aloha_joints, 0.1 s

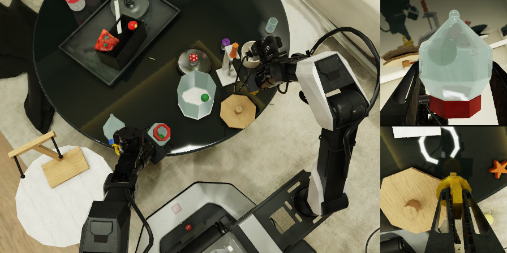R joints -16 122 -64 15 2 4, 378 -431 85, 28 -4 -96, -32 -94 -6, 8. L joints -41 147 -96 -9 -18 -140, 423 -88 85, 33 -68 -65, 94 17 30, 66. Camera 167 -18 992, 23 -17 -96, -59 -81 0
[-0.715, 2.569, -1.671, -0.164, -0.311, -2.437, 0.65, -0.272, 2.130, -1.124, 0.264, 0.039, 0.076, 0.08]

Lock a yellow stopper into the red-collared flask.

[-0.715, 2.569, -1.671, -0.164, -0.311, -2.437, 0.51, -0.201, 2.022, -0.980, 0.188, 0.041, 0.188, 0.00]
